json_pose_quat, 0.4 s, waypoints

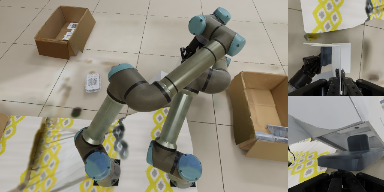R 549 -199 60, -65 69 -31, 74 48 -47, 0. L 551 -220 320, 1 37 -93, 3 93 37, 2. Camera -126 -11 1005, 54 2 -84, 2 -100 -1
{"right": {"position": [0.549, -0.199, 0.060], "rotation": [0.580, -0.502, -0.636, -0.088], "gripper": 0.000}, "left": {"position": [0.551, -0.220, 0.320], "rotation": [0.003, 0.015, 0.982, 0.188], "gripper": 0.002}}

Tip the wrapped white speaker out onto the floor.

{"right": {"position": [0.549, -0.206, 0.050], "rotation": [0.581, -0.507, -0.631, -0.090]}, "left": {"position": [0.552, -0.197, 0.328], "rotation": [0.001, 0.016, 0.975, 0.223], "gripper": 0.000}}
